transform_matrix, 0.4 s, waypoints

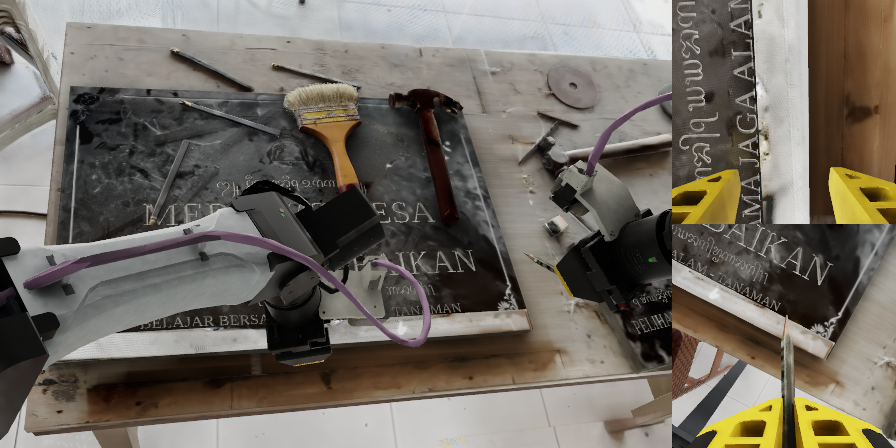R 283 -361 209, 23 17 -96, 59 -81 -1, 5. L 263 -106 49, 5 -30 -95, -99 -14 -1, 46. Camera 2 7 719, 51 -19 -84, -1 -98 22
right matrix: 0.773 0.593 0.225 0.283 0.567 -0.806 0.173 -0.361 0.284 -0.006 -0.959 0.209; gripper: 0.005
left matrix: 0.126 -0.991 0.050 0.263 -0.943 -0.135 -0.303 -0.106 0.307 -0.009 -0.952 0.049; gripper: 0.046

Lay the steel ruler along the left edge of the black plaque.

right matrix: 0.773 0.592 0.227 0.283 0.566 -0.806 0.173 -0.361 0.285 -0.005 -0.958 0.209; gripper: 0.000
left matrix: 0.120 -0.992 0.040 0.263 -0.948 -0.126 -0.292 -0.106 0.295 -0.003 -0.956 0.029
